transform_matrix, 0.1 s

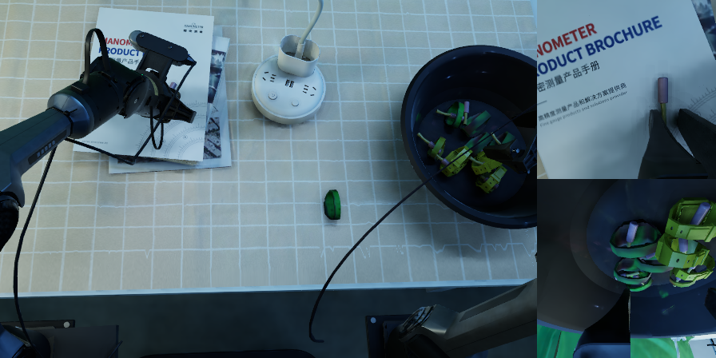R 330 -469 100, 35 36 -87, -70 71 1, 78. L 397 105 59, 36 -15 -92, -41 -91 -1, 23. Camera 5 -1 851, 31 -8 -95, -1 -100 9
right matrix: -0.624 -0.700 0.348 0.330 -0.602 0.714 0.356 -0.469 -0.498 0.012 -0.867 0.100; gripper: 0.078
left matrix: 0.834 -0.415 0.365 0.397 -0.386 -0.910 -0.153 0.105 0.395 -0.013 -0.918 0.059; gripper: 0.023

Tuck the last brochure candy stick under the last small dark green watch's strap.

right matrix: -0.572 -0.734 0.367 0.314 -0.645 0.678 0.353 -0.424 -0.508 -0.035 -0.861 0.128; gripper: 0.079
left matrix: 0.838 -0.409 0.361 0.398 -0.381 -0.912 -0.152 0.107 0.392 -0.011 -0.920 0.051
